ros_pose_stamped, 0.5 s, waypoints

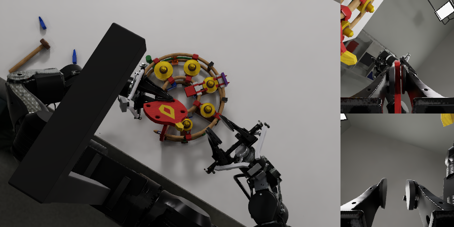R 224 -109 341, 16 77 61, -95 29 -12, 33. L 244 29 187, 19 -97 16, 63 25 73, 10. Camera 38 -107 1193, 18 11 -98, 53 -85 0
right_pose: {position: {x: 0.2239, y: -0.1089, z: 0.3406}, orientation: {x: -0.303, y: 0.320, z: 0.514, w: 0.736}}
right_gripper: {position: 0.0328}
left_pose: {position: {x: 0.2444, y: 0.0292, z: 0.1867}, orientation: {x: 0.578, y: 0.290, z: -0.203, w: 0.735}}
left_gripper: {position: 0.0099}

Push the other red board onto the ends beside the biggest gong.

right_pose: {position: {x: 0.2241, y: -0.0876, z: 0.3097}, orientation: {x: -0.628, y: 0.308, z: 0.360, w: 0.617}}
right_gripper: {position: 0.0319}
left_pose: {position: {x: 0.2443, y: 0.0292, z: 0.1866}, orientation: {x: 0.578, y: 0.291, z: -0.204, w: 0.735}}
left_gripper: {position: 0.0000}
